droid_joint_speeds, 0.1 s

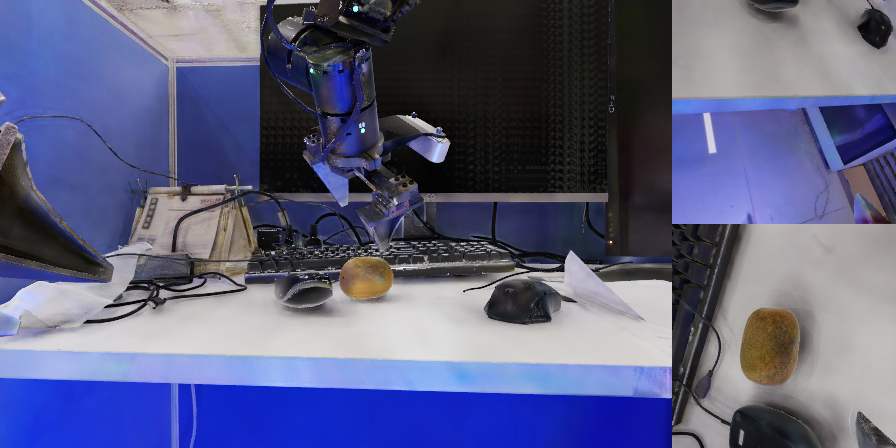R joints 40 125 108 -45 32 98, 464 -41 108, 62 -16 -77, -74 -45 -50, 87. L joints -34 29 2 2 2 -25, 204 152 69, 71 -54 -45, -37 -83 42, 88. Camera -29 -10 120, 100 0 -4, 0 -100 1

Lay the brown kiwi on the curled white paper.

[-0.01, 0.24, 0.45, -0.30, -0.09, 0.14, 0.01, 0.00, 0.00, 0.00, 0.00, 0.00, 0.00, 0.00]
